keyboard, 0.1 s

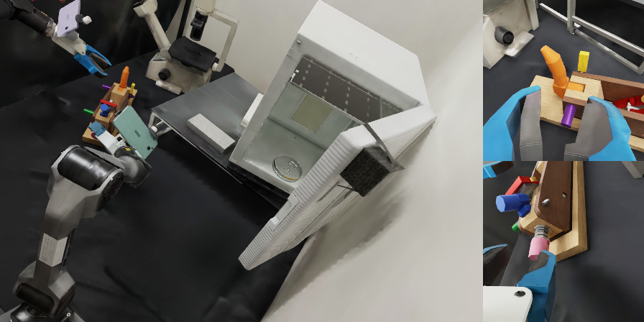R -168 775 779, -41 45 79, 70 71 -4, 41. L -229 727 1047, 83 50 24, 26 2 -96, 45. Camera 867, 26 66 71, 93 -37 0

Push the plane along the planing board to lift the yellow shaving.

R> a2 f3 w4 i1 l3 z6
